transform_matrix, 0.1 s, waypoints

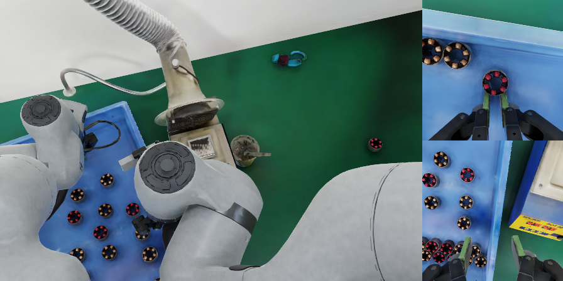R 452 54 157, 18 6 -98, 31 -95 0, 60. L 728 256 18, 25 8 -96, 35 -94 1, 18. Camera 184 39 893, 49 -14 -86, -28 -96 0
right matrix: 0.935 0.308 0.178 0.452 0.303 -0.951 0.058 0.054 0.187 0.000 -0.982 0.157; gripper: 0.060
left matrix: 0.903 0.346 0.253 0.728 0.336 -0.938 0.082 0.256 0.266 0.011 -0.964 0.018; gripper: 0.018

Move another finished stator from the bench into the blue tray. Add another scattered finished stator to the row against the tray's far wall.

right matrix: 0.932 0.320 0.169 0.456 0.314 -0.948 0.061 -0.047 0.180 -0.004 -0.984 0.181; gripper: 0.061
left matrix: 0.894 0.357 0.270 0.752 0.341 -0.934 0.104 0.277 0.289 -0.001 -0.957 0.024
